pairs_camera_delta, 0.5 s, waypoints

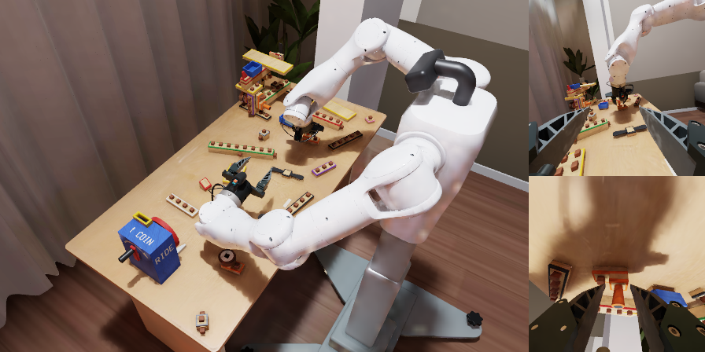R 169 -166 1561, 22 25 94, -92 -26 29, 39. L -19 -33 1277, 52 -66 55, 85 47 -24, 76. Camera 1036, 0 -70 -71

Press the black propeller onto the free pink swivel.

R: position x=-23 y=+23 z=-55 rotation rx=-4.3 ry=-14.3 rz=-16.1 grip=+10 | L: position x=+0 y=+0 z=+0 rotation rx=+0.0 ry=-0.1 rz=+0.0 grip=+1
